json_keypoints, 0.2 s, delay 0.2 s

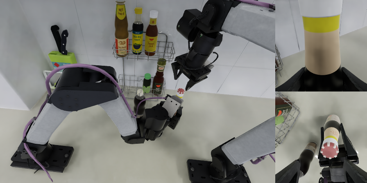R 228 -170 237, 13 10 -99, -77 -62 -17, 54. L 224 -176 108, 80 -60 -8, -60 -80 -3, 43. Camera -170 -30 548, 72 4 -69, 9 -100 4
{"right": {"points": [212.2, -182.5, 355.0, 256.4, -147.3, 242.8, 199.6, -193.2, 230.5]}, "left": {"points": [127.9, -104.0, 117.2, 204.7, -200.8, 106.8, 242.7, -150.3, 108.5]}}

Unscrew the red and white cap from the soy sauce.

{"right": {"points": [210.1, -183.6, 348.8, 250.8, -154.2, 233.6, 192.4, -199.8, 225.4]}, "left": {"points": [123.8, -98.5, 105.0, 204.6, -189.3, 94.3, 232.0, -154.1, 95.5]}}
